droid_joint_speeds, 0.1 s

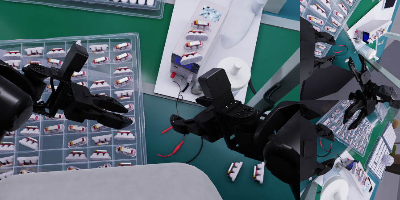R joints -13 -33 18 -133 -57 86 -10, 381 -81 149, 38 45 -81, 69 -72 -8, 74. L joints -6 30 -10 -124 23 80 -53, 336 66 148, 5 -80 -60, -71 -45 54, 41. Camera 150 -26 891, 31 5 -95, 16 -99 0

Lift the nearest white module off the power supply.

[-1.33, 0.40, 2.00, 1.37, -2.29, -0.63, -2.10, 0.20, 0.00, 0.00, 0.00, 0.00, 0.00, 0.00, 0.00, 0.55]
